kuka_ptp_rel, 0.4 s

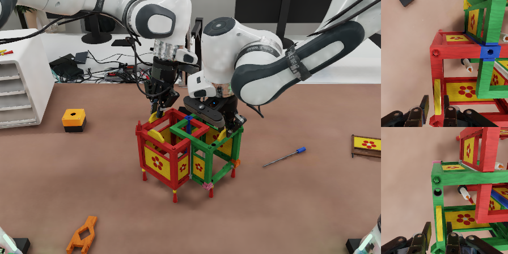R joints 73 -5 -10 -133 -20 126 -61, 272 -109 244, 24 -12 -96, 68 73 7, 23. L joints -22 23 -33 -97 10 99 -14, 368 97 242, -19 20 -96, -67 -74 -2, 21. Camera -502 0 817, 81 -1 -59, 0 -100 1

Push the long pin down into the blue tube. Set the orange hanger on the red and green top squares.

R: PTP_REL {A1 0.44, A2 -3.08, A3 1.04, A4 3.83, A5 1.92, A6 -7.27, A7 -1.42}
R: GRIP(22.0)
L: PTP_REL {A1 -0.56, A2 0.72, A3 -0.55, A4 7.75, A5 0.07, A6 -7.17, A7 0.87}
L: GRIP(21.9)
